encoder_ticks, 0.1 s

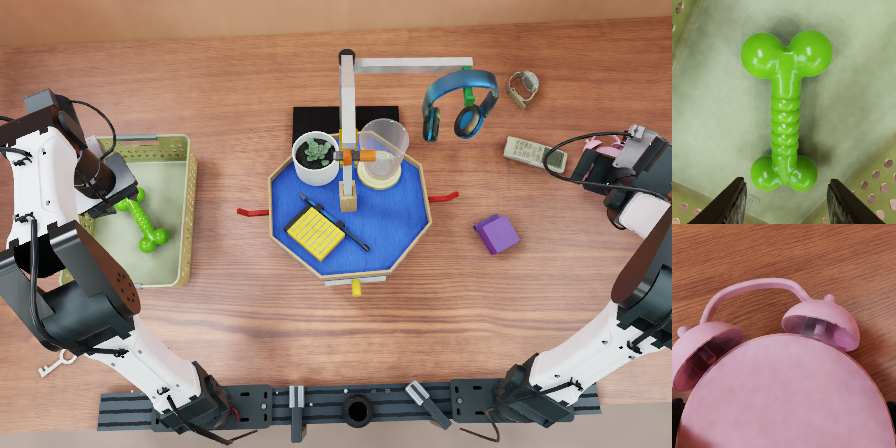R joints -32 115 59 10 -8 -8, 420 -495 35, 65 -26 -71, -37 -93 0, 93. L joints 25 115 95 -70 1 -8, 347 411 104, 0 -1 -100, 54 -84 1, 39. Camera 33 31 895, 32 0 -95, -2 -100 -1
1683,3360,2720,2160,1958,1958,93,2327,3357,3126,1255,2054,1961,39

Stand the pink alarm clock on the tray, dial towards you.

1687,3362,2720,2161,1962,1958,94,2327,3357,3126,1255,2054,1961,40
